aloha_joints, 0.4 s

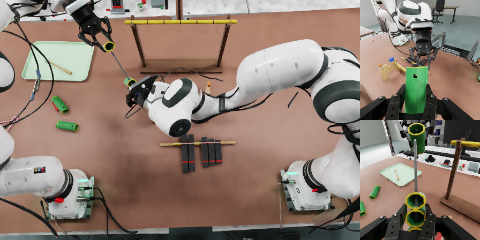R joints 33 34 41 -101 -109 139 112, 353 202 267, 70 51 -50, 58 -81 -2, 40. L joints 5 27 -14 -84 -37 70 133, 488 292 360, -65 -56 -52, -62 78 -6, 40. Camera -90 16 1039, 36 1 -93, -3 -100 -2
[0.096, 0.467, -0.252, -1.463, -0.637, 1.226, 2.317, 0.44, 0.583, 0.594, 0.719, -1.755, -1.904, 2.422, 1.946, 0.44]

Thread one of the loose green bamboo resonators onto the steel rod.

[0.094, 0.431, -0.252, -1.524, -0.640, 1.254, 2.330, 0.00, 0.583, 0.593, 0.719, -1.755, -1.903, 2.422, 1.946, 0.00]
